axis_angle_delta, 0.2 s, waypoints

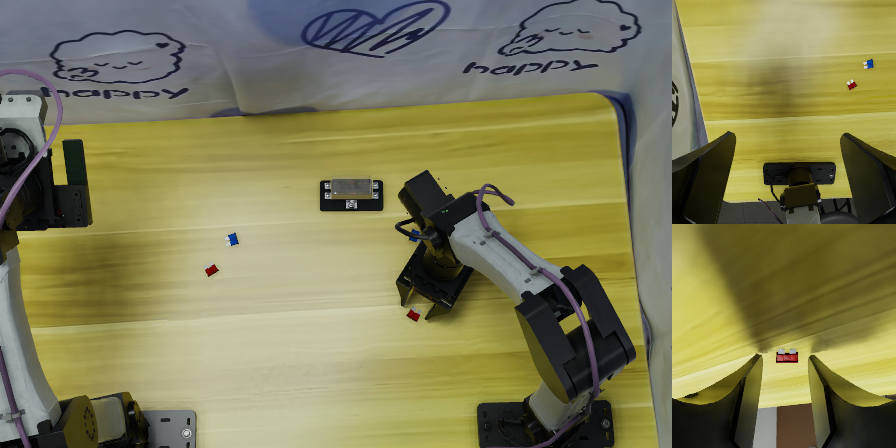R 186 -130 17, -18 10 -98, -55 -84 2, 37. L 277 351 303, 47 -2 -88, -1 -100 2, 87. Camera -21 2 1338, 25 -1 -97, -2 -100 0

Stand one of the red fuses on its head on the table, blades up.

right position: -0.6 0.3 0.4; rotation: 0.81 0.57 0.17 3.6; gripper: 3.6
left position: 0.0 0.0 0.0
